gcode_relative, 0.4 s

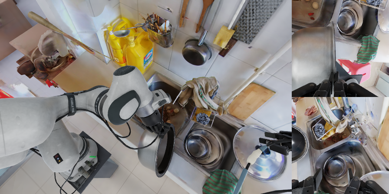R 518 -359 274, 1 67 -74, 89 -34 -31, 53. L 268 1 270, -6 -51 -86, 27 -83 48, 6. Camera 98 -40 958, 36 27 -89, 59 -81 0

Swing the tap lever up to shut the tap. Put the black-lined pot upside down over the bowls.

T1 G91 G1 X-2.5 Y-5.4 Z5.3 A-1.2 B0.6 C0.2 S59.8
T2 G91 G1 X5.8 Y-33.9 Z8.5 A14.5 B4.8 C22.0 S0.0
